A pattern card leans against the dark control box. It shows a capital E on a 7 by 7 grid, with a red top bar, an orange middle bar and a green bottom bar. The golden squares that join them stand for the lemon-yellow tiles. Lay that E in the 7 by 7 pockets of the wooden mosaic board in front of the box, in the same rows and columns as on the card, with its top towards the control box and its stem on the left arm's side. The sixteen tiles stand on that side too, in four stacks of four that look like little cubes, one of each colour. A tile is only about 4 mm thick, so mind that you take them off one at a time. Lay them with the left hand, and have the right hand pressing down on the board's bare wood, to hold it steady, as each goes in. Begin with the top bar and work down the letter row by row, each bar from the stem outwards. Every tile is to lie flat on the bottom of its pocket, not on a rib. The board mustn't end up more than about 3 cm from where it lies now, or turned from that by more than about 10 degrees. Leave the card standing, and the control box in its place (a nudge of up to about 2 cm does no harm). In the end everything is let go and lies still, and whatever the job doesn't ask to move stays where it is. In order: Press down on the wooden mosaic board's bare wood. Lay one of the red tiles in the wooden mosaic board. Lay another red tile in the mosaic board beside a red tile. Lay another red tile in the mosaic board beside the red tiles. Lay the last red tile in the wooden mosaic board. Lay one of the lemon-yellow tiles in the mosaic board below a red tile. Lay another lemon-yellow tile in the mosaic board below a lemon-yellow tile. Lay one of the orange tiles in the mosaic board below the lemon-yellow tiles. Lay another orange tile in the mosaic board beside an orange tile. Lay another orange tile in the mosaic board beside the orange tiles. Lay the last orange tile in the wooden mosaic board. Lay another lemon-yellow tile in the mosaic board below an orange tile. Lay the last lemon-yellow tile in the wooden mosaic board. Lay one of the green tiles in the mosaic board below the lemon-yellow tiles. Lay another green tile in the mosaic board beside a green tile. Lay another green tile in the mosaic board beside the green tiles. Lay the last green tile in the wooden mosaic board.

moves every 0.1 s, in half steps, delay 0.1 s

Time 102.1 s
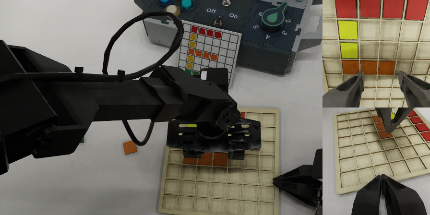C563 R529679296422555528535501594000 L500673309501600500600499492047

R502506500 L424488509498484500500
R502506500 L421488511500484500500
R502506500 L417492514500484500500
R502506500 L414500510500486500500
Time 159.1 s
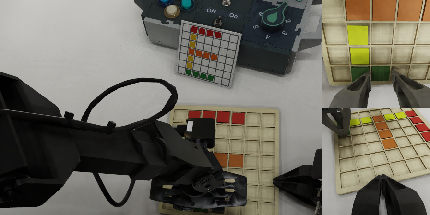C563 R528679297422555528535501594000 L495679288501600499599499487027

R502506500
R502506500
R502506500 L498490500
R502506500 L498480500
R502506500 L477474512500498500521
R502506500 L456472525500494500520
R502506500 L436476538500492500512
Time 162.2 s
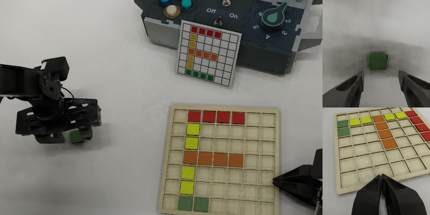C563 R528679297422555528535501594000 L434677321501600499600500506047

R502506500 L493512517
R502506500 L495514518
R502506500 L495516518
R502506500 L495510516
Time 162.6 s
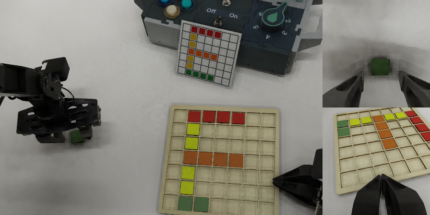C563 R528679297422555528535501594000 L433679322501600499600500506047

R502506500 L495504514
R502506500 L495500510
R502506500 L495500512
R502506500 L497500508
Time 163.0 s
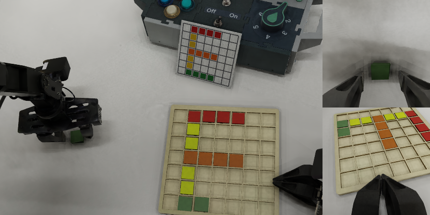C563 R528679297422555528535501594000 L433680324501600499600499506047

R502506500 L496500504
R502506500
R502506500
R502506500
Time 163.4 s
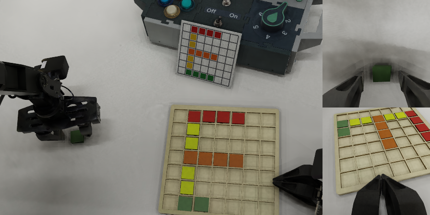C563 R528679297422555528535501594000 L433680324501600500600499507047

R502506500
R502506500 L502500502500500500467
R502506500 L502500500500500500467
R502506500 L502498502500500500479
R502506500 L502498500500500500492
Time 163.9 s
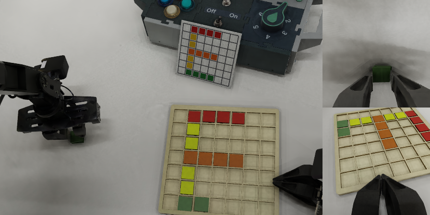C563 R528679297422555528535501594000 L433680324501600500600499507023

R502506500 L500500500500500500492
R502506500 L500500500500500500492
R502506500 L500490500
R502506500 L500482500
R502506500 L500448502
R502506500 L500418502
R502506500 L500436502
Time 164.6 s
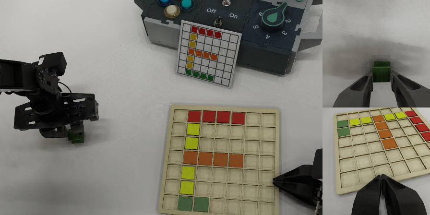C563 R528679297422555528535501594000 L433673324501600499600499507023

R502506500 L500468502
R502506500 L500490502
R502506500 L500494504
R502506500 L500496504
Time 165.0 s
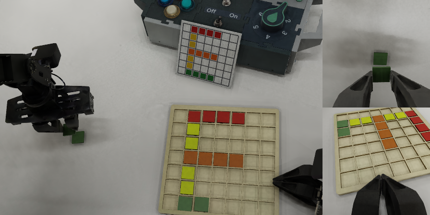C563 R528679297422555528535501594000 L433669324501600499600499507023

R502506500
R502506500
R502506500
R502506500 L523496488500502500490
R502506500 L548494475500506500490
R502506500 L569496459498510500490
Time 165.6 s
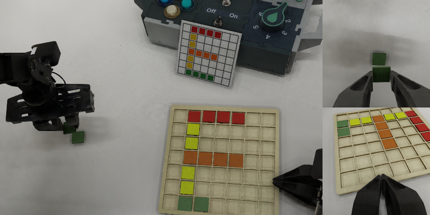C563 R528679297422555528535501594000 L436668324501600501600499507022

R502506500 L577502449498510500490
R502506500 L561506452496508500490
R502506500 L561506452496508500490
R502506500 L563508450496506500490
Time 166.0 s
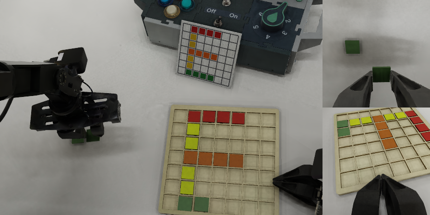C563 R528679297422555528535501594000 L448667318501600501600499503022

R502506500 L571508447498508500490
R502506500 L570512445498510500490
R502506500 L568512443496510502490
R502506500 L568514445496508502490
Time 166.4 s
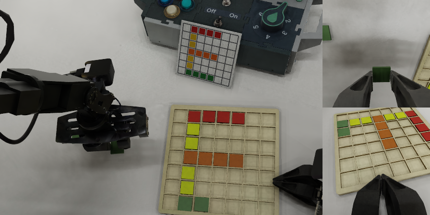C563 R528679297422555528535501594000 L461667311502600501600498500022

R502506500 L547512457496506502490
R502506500 L545516455496508502490
R502506500 L551518454496506502490
R502506500 L567518449496508502490
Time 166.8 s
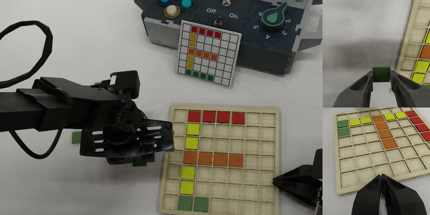C563 R528679297422555528535501594000 L471669304502600500600498498022

R502506500 L550514463498508502490
R502506500 L550514465498508502490
R502506500 L556516464498506502490
R502506500 L567518455498508502490
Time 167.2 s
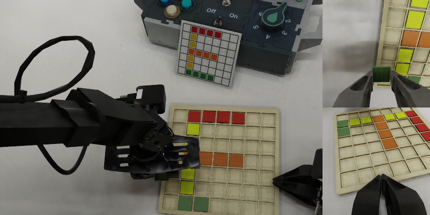C563 R528679297422555528535501594000 L481670298502600500600498495022

R502506500 L569520453498510502490
R502506500 L567520455498510502490
R502506500 L558520462498508502490
R502506500 L534514474
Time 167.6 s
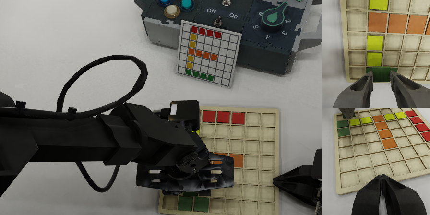C563 R528679297422555528535501594000 L493673291502600500600498491022

R502506500 L525514478
R502506500 L525516480500504502490
R502506500 L525516478500506502490
R502506500 L523514478498506502490
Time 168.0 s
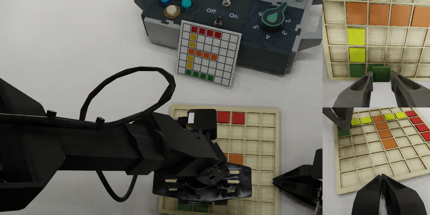C563 R528679297422555528535501594000 L498674288502600500599498489022

R502506500 L517512483
R502506500 L511512487498504502490
R502506500 L505514490
R502506500 L504518494
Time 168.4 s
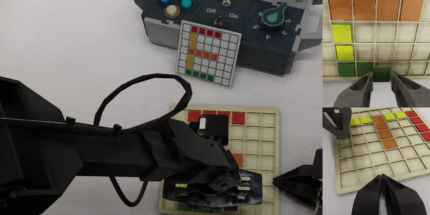C563 R528679297422555528535501594000 L501676287502600499599498487022

R502506500 L504520496
R502506500 L504518496
R502506500 L502514494
R502506500 L502508494
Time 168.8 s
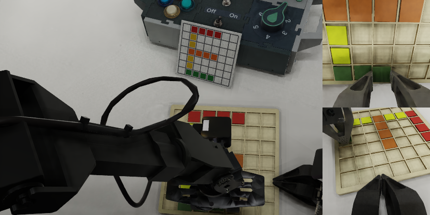C563 R528679297422555528535501594000 L502678287502600499599498487022

R502506500 L498506494
R502506500 L498506494
R502506500 L498506494
R502506500 L498506494
R502506500 L498504494
R502506500 L498502496
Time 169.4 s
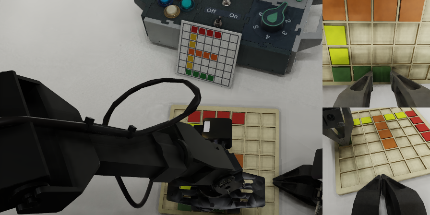C563 R528679297422555528535501594000 L502678287501600499599499487022

R502506500 L498502498
R502506500
R502506500
R502506500 L498500500500500500514
R502506500 L500500500500500500505
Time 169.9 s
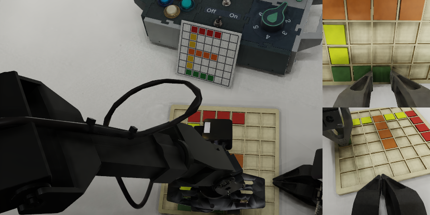C563 R528679297422555528535501594000 L502679287501600499599499487025

R502506500
R502506500
R502506500
R502506500
